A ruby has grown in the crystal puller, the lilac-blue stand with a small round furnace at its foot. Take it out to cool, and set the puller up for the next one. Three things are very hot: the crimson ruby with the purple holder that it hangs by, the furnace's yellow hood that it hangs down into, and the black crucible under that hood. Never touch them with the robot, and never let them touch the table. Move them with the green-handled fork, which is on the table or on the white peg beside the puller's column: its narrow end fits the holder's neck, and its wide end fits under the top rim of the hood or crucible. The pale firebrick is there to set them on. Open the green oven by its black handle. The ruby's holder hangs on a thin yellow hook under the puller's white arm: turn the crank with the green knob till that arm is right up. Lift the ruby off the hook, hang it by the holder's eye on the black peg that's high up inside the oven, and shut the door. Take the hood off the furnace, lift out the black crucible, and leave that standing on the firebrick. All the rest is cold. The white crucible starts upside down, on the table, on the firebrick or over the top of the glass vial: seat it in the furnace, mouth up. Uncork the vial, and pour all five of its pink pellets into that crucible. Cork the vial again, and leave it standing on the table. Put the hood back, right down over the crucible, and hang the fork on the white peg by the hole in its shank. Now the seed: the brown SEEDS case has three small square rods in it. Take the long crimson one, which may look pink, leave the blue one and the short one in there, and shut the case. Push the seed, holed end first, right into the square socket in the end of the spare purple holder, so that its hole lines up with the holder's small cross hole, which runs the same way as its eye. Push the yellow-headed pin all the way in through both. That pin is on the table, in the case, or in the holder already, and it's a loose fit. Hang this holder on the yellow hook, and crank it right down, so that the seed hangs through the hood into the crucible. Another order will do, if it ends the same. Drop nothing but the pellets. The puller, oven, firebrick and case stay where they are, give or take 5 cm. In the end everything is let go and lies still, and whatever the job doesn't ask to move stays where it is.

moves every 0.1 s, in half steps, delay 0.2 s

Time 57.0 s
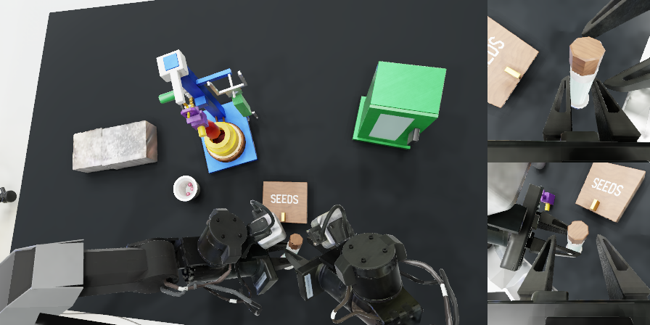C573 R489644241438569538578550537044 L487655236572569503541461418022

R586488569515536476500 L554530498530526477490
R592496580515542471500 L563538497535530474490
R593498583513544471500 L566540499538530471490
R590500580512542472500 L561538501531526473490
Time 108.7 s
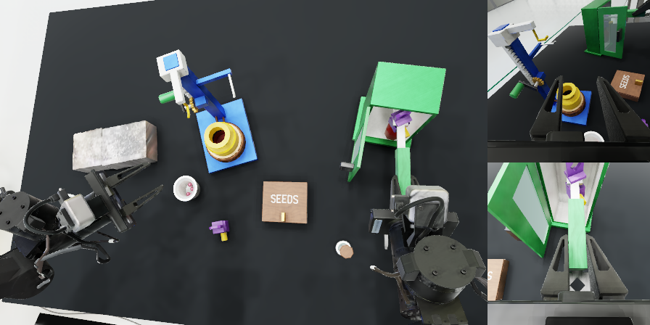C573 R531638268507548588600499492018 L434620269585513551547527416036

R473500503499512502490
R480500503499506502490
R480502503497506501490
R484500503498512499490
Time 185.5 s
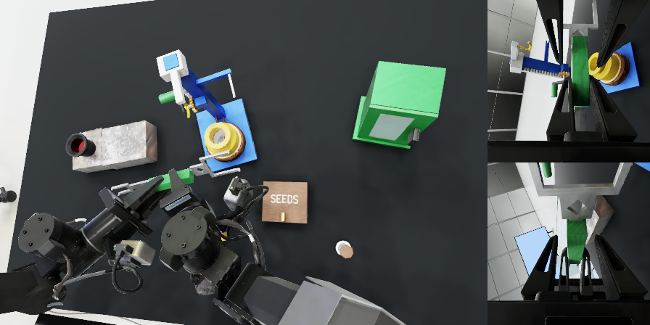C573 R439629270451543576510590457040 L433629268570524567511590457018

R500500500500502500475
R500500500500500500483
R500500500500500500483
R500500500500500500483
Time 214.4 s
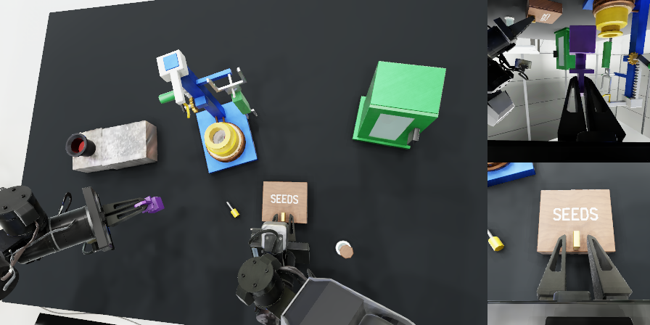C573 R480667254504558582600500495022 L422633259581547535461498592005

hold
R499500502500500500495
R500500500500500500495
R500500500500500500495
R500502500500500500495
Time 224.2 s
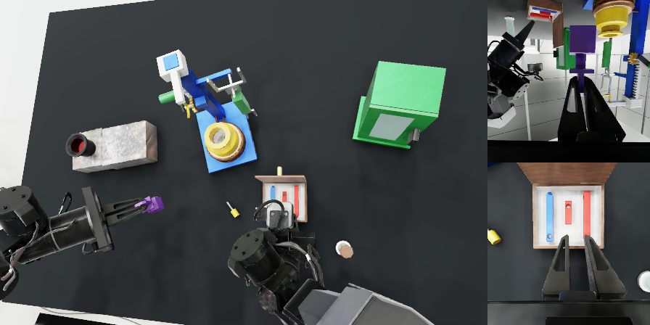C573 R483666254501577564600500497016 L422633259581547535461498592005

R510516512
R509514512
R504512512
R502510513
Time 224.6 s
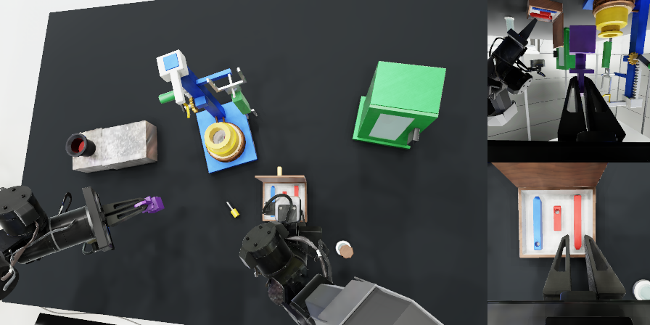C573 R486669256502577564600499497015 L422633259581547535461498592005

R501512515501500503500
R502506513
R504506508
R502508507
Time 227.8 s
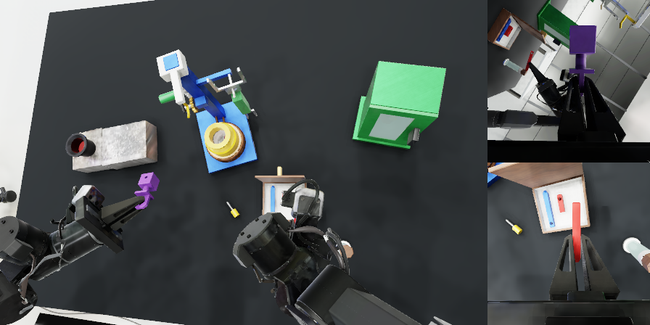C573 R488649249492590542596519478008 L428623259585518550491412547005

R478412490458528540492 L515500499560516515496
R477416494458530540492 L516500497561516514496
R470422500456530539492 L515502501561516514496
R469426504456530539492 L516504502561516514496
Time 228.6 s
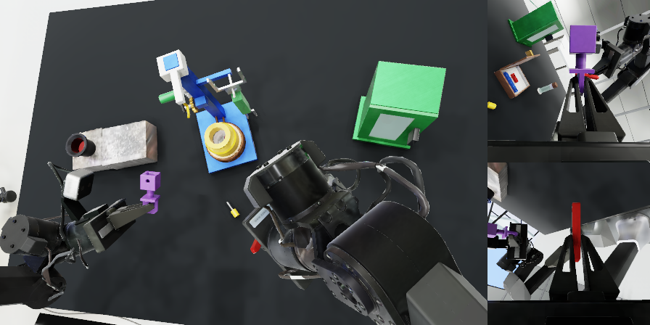C573 R476616244442582495555534424008 L435619256595495532511412454005

R454452526456530539492 L514506503561516514496
R451458529454530539492 L514506503559514513496
R447460534458528540492 L514504503555512513496
R447464534460526539492 L512502502551512512496
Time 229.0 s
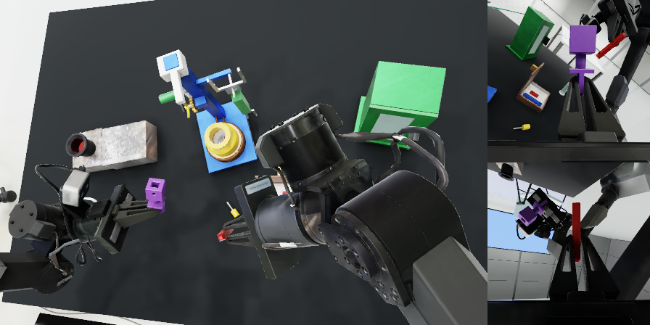C573 R466604247419556486527517405008 L437619256598492517510445417005

R450476531468520531492 L508498503540510508496
R456484529473516527492 L505496504532508505496
R463494525481512518492 L504496501522506504496
R470504519488506510492 L502496501512502502496
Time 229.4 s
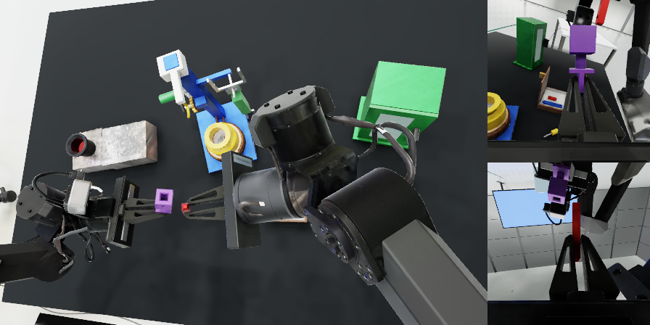C573 R456597255405530491508493401008 L440620256600495507505477403005

R479504511493502508492 L502496501506500502496
R483506507496500505492
R491504501 L499496502
R494500498 L500496500
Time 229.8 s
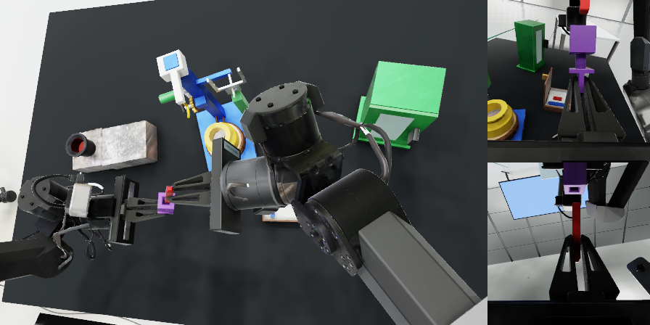C573 R451597259402521494503486401008 L440621256600497504504485401005

R497500497
R497500497
R497500497
R497498497
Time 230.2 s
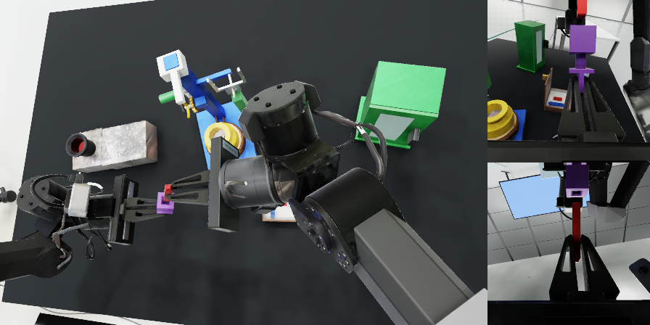C573 R451597260402521494503486401008 L440620256600497504504485401005

hold
hold
hold
hold
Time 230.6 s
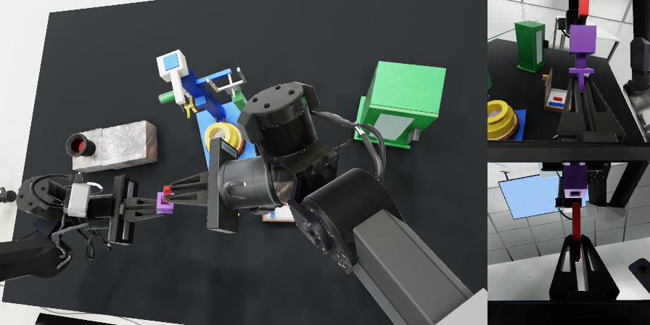C573 R450597259402521493504485401008 L440620256600497504504485401005

R497504501
R496508501498502499492
R496510501
R498508499
R498508499
R496510499
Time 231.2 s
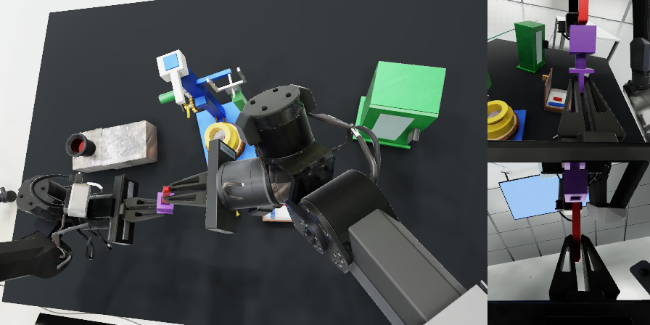C573 R449598259402520493503484401008 L440620256600497504504485401005

R496510499
R496510499
R496512499
R494512498
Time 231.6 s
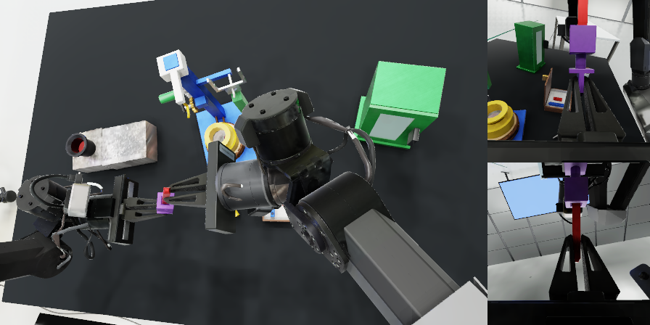C573 R449600259402520493503485401008 L440620256600497504504485401005

R494512498
R494514498
R494514498
R494512498
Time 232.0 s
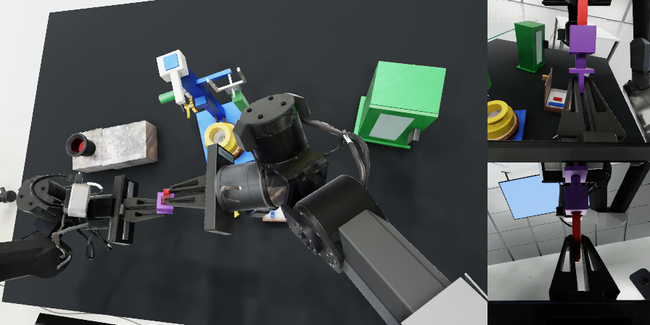C573 R448602259402520494503485401008 L440620256600497504504485401005

R496508499
R498504499
R498504499
R498504499
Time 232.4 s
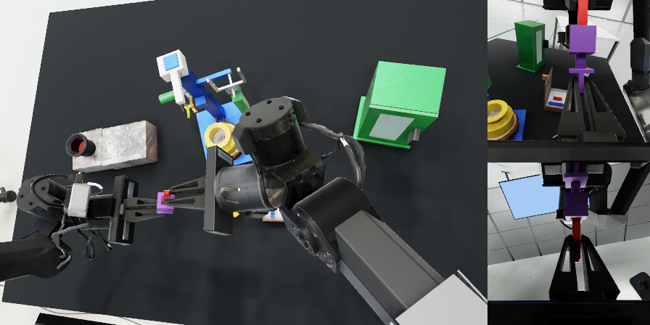C573 R447603259402520494503485401008 L440620256600497504504485401005

R498504499
R498504499
R498504499
R498504499
R499504497
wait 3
R498502499500498500520
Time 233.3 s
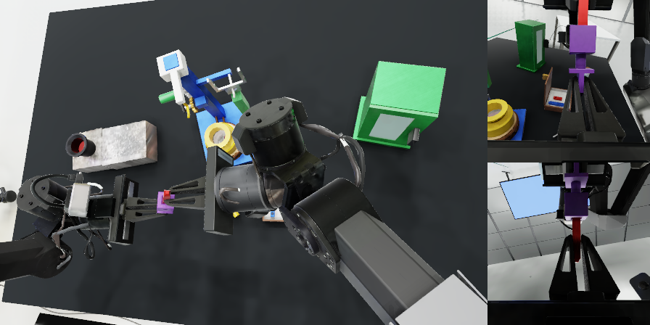C573 R447603259402520494503485401008 L440620256600497505504485401005

R498502499500498500520
R506498502500500500514
R515488505
R528484506506502502500
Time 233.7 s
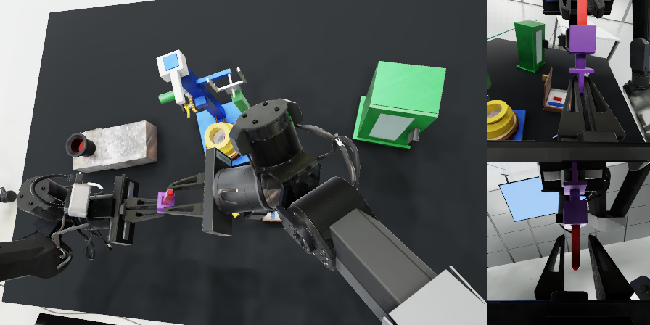C573 R446605258403521493504483401025 L440620256600497504504485401005

R539480510508502503500
R542492509516496497500
R537508505522490491500
R524526504533482486500
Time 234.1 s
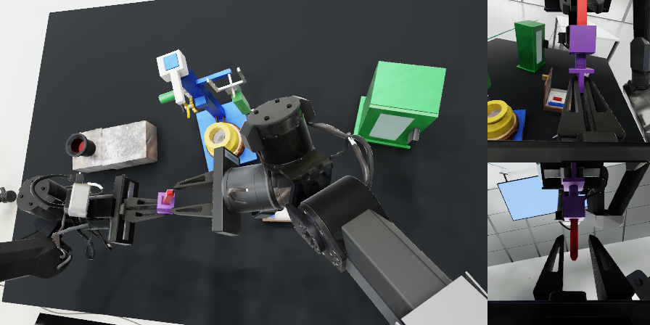C573 R450604258403521492505487401026 L440620256600497504504485401005

R512542502542476483500
R504552501545474480500
R503554499549472477500
R501554496549470477500
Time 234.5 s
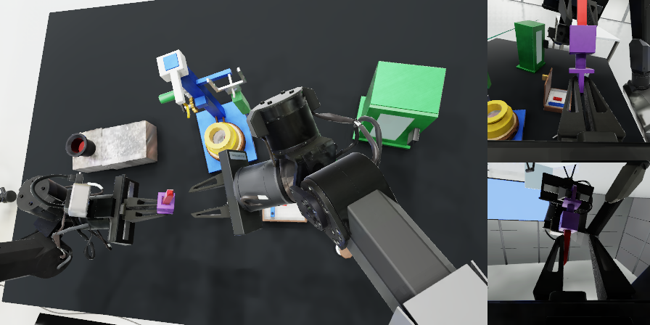C573 R454610257407535485521513403026 L440620256600497504504485401005

R498552495550468480500
R498554493551468478500
R501556492551468478500
R502550490550466480500
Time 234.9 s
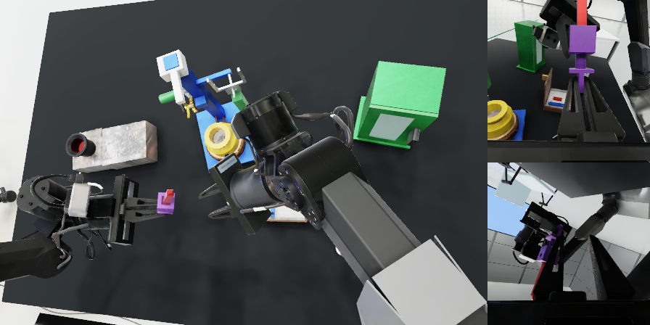C573 R455623256419557483546542422026 L440620256600497504504485401005

R503550491550468480500
R501548492552468480500
R503548491552468479500
R503544492554468481500
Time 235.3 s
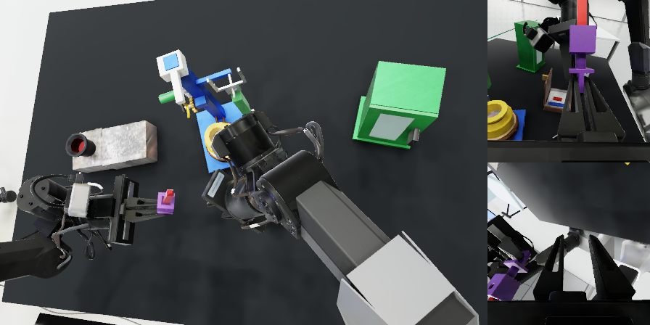C573 R455635255434575490570555455026 L440620256600497504504485401005

R502546490552468480500
R503546491552468480500
R502548490552466480500
R503548491552468480500
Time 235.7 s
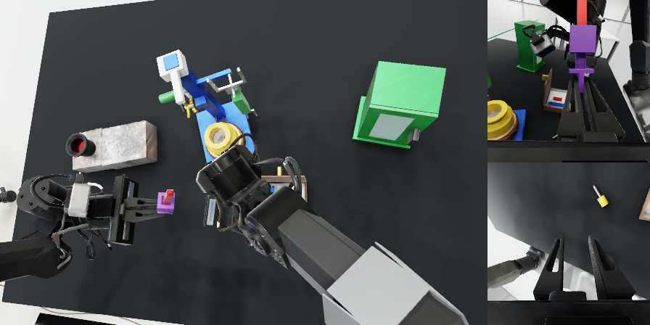C573 R455647254449585507585552496026 L440620256600497504504485401005

R502550490552468480500
R504550489550470480500
R502550488547472481500
R502544490540474483500
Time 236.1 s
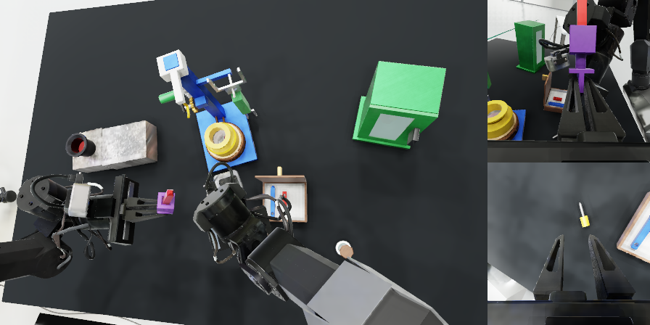C573 R455658253458586530589531535026 L440620256600497504504485401005

R502542490533478484500
R502532494525484490500
R501524496518488492500
R502512501513492494500
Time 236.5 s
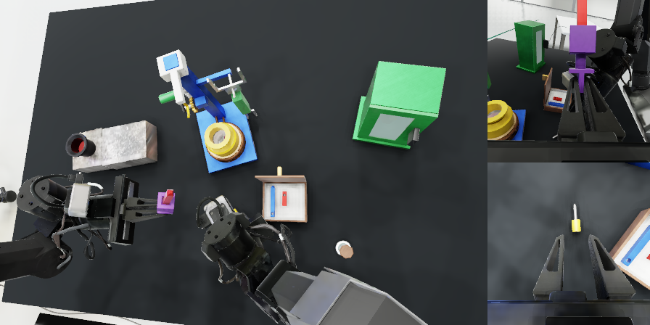C573 R455666251461579547583508556026 L440620256600497504504485401005

R502508501507496498500
hold
R502500505
R502496507
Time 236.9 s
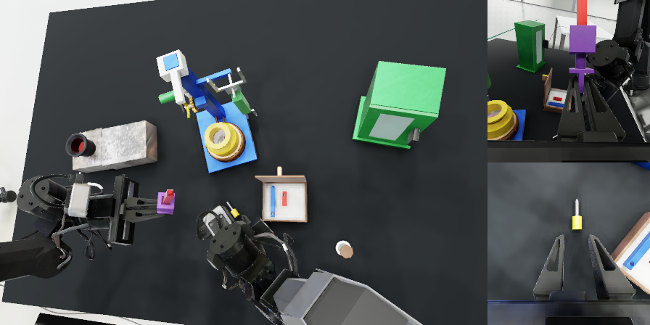C573 R456669251461577551580501560026 L440620256600497504504485401005

R502496507
R502496507
R502496507
R501496504
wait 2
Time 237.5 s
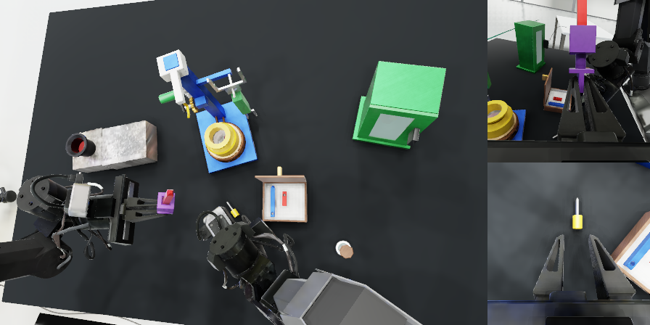C573 R456669250461577551580500560026 L440620256600497504504485401005

R497504508
R495508515
R491514518
R493518514500502500500
R492518510
R493514508
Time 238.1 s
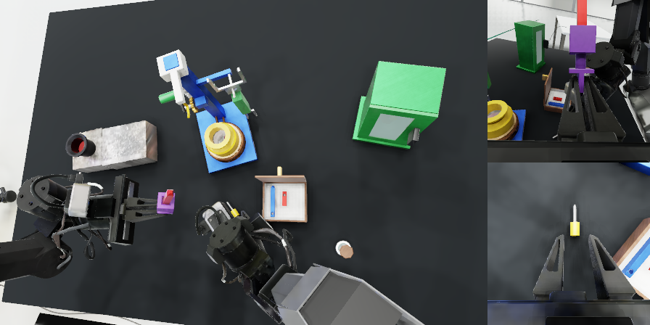C573 R455670253462577551580500560026 L440620256600497504504485401005

R494512511
R494512511
R495510507
R496508505
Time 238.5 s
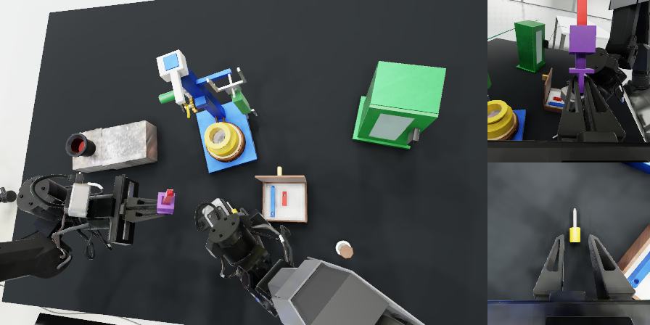C573 R454672255462577551580500560026 L440620256600497504504485401005

R496506505
R498504506
R499502502
R499502502
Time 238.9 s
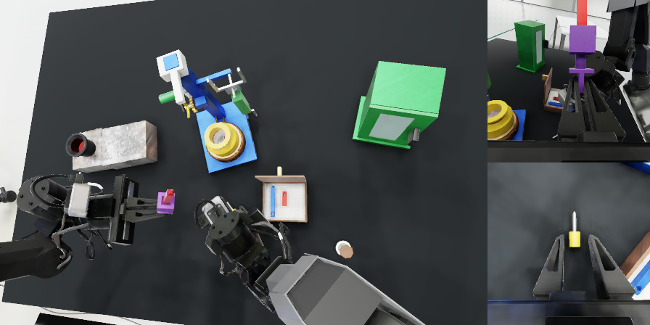C573 R453674256462577551580500560026 L440620256600497504504485401005

hold
R499500502502500501473
R499500502502500501473
R500502500500500500487
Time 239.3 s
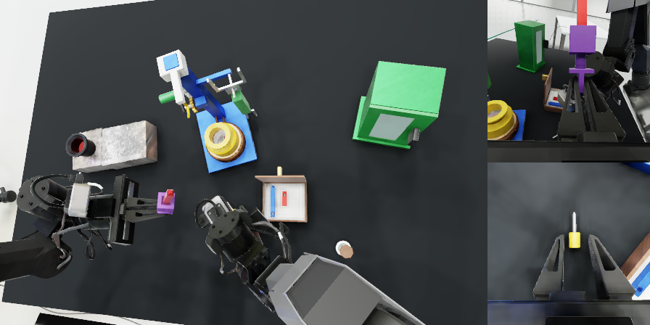C573 R453674256462577552580500560020 L440620256600497504504485401005

R501502498500500500489
R501500498500500500489
R500500500500500500489
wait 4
R498488499 L499500502
R498478499
R501464496499502502490
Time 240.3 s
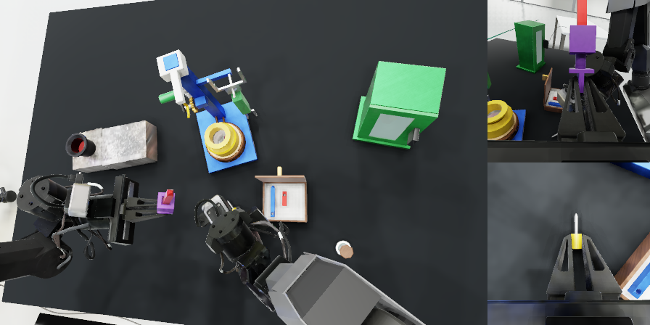C573 R453674256462576552580500560011 L440620256600497504504485401005

R501446498500504506490
R513428488496510516490 L501506503
R527416478494518523490 L505510504501498503496
R537404475491524531490 L515528512505492510496
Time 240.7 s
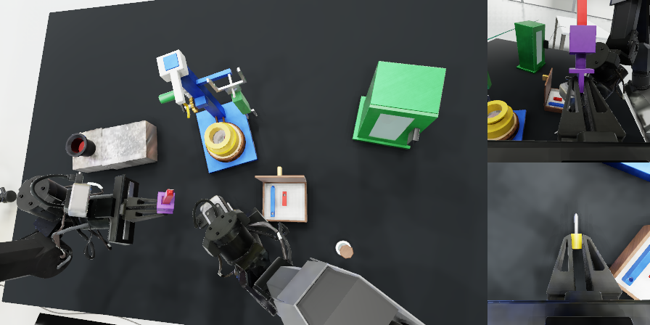C573 R454668255461577551582503558011 L440620256600497504504485401005

R539396476489526536490 L525546518507490517496
R526396492490526539490 L536566519506488524496
R515400505491524537490 L541578523507484528496
R505420510491520531490 L539572516504488525496
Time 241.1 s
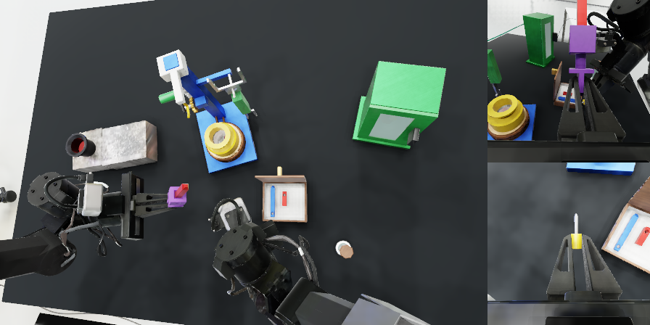C573 R460651251455572552588526541011 L443626260599505512513492401005

R499434515493516525490 L536562511503492520496
R497454514496510518490 L528548510503494516496
R497468509496506511490 L523538506502496511496
R498480506497504508490 L516524504502496507496
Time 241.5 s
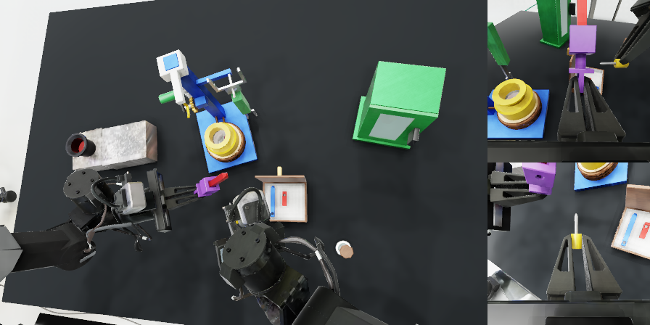C573 R462638253449567554586545526011 L449639264595521523524500403005

R499486504 L511516500501498504496
R499492502 L507506498
R500494500 L503502497
R500494500 L503502497
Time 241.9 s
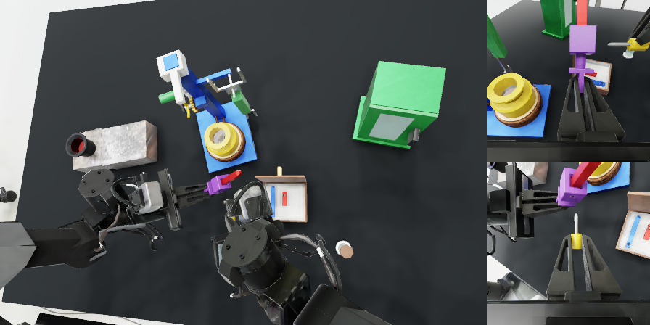C573 R461635254447566554584548523011 L452643265593525526526503404005

R500494500 L503502497
R500496500 L503502497
hold
hold
hold
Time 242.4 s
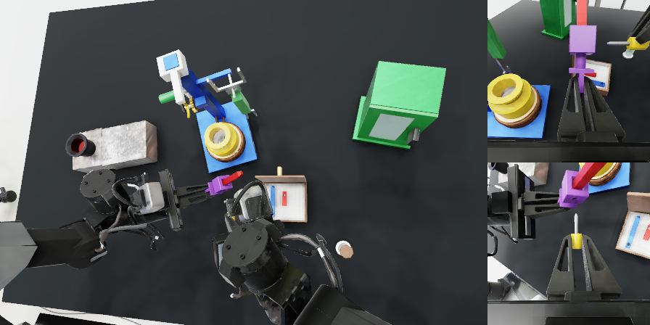C573 R461635254447566554584549523011 L452643265593525526526503403005

R500500506
R498500512501500498490
R500502511
R500504511
R502504511
R501504509
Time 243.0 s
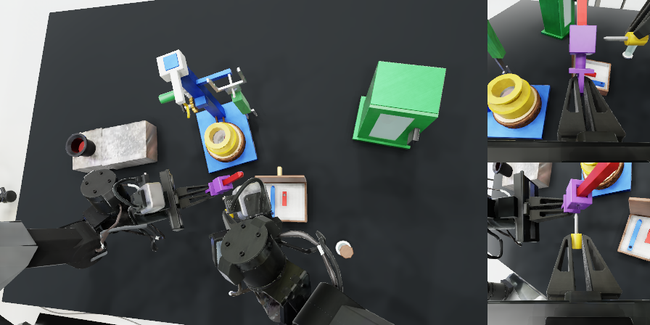C573 R461634255446565554584550523011 L452643265593525526526503403005

R501506504
R501506503
R501506503
R501504503
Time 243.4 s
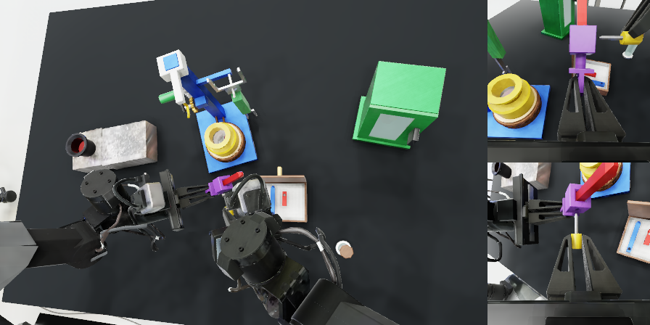C573 R461634256447565554584549523011 L452643265593525526526503403005

R501504503
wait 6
R501502503503500499490
R500500506
R497500508
R497502509
R498500512
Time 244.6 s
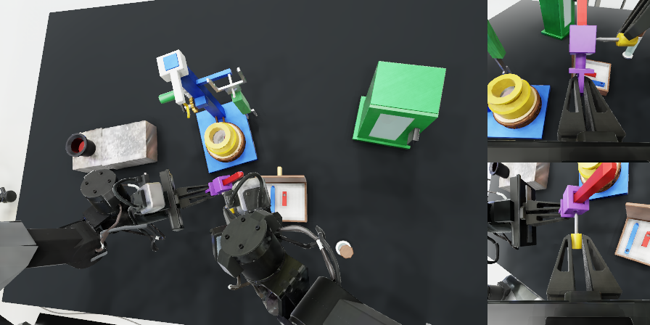C573 R461634257447565555584548524011 L452643265593525526526503403005

R497500514
R497500514
R495500513
R495500513
